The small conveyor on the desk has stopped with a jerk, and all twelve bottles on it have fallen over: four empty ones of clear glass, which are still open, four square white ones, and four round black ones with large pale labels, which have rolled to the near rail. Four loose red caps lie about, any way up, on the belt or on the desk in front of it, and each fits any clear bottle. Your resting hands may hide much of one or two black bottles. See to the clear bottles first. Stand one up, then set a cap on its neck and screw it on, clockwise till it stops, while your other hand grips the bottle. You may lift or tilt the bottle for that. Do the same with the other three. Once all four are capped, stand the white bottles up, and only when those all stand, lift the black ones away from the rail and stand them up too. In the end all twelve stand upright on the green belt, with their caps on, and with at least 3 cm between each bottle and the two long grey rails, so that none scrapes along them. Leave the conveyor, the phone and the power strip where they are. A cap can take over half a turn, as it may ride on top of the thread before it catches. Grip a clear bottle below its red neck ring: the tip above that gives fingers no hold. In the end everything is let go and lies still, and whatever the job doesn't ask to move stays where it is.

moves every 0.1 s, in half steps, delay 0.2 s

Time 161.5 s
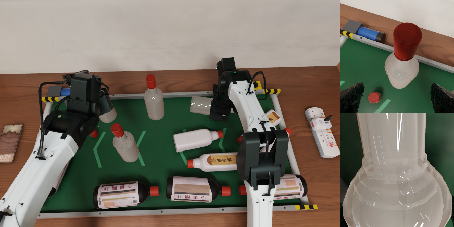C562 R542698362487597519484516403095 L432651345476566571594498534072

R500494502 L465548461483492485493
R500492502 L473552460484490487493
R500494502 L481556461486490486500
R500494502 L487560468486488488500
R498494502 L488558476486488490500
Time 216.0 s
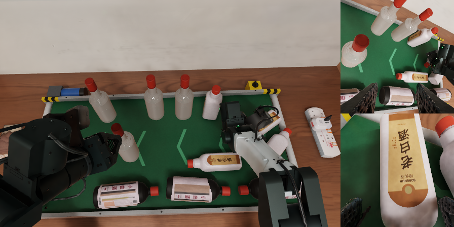C562 R572691337559570539553502415080 L464620297538565566585447504044

R512532488488496498500
R512532490489496498500
R511528492491496497500
R506522489491496497500
R502520486489494498500
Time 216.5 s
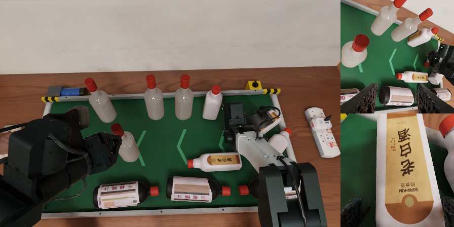C562 R574694338559571539554502416080 L464620297538565566585447504044

R502516486491496497500
R502516486491496497500
R502516486491496497500
R502516486491496497500
R502514488493496497500
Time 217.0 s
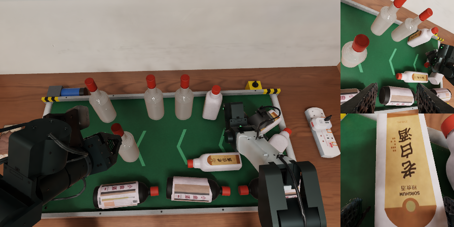C562 R575695338559571539554501416080 L464620297538565566585447504044

R501510492
R499504496
hold
hold
hold
